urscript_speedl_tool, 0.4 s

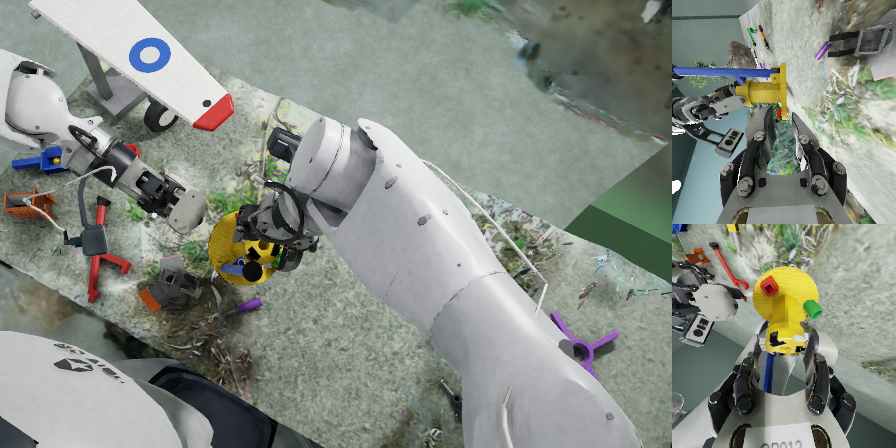R -100 774 254, -46 89 -1, 87 45 -21, 62. L -196 803 299, 76 46 -45, -40 89 24, 20. Camera 956, 0 94 34, 100 0 0

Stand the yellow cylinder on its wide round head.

speedl(in_tool([0.000, 0.000, 0.000, 0.00, 0.00, 0.00]), a=5) # right
rq_move(213) # right
speedl(in_tool([0.000, 0.000, -0.013, 0.00, 0.00, 0.00]), a=5) # left
rq_move(213) # left
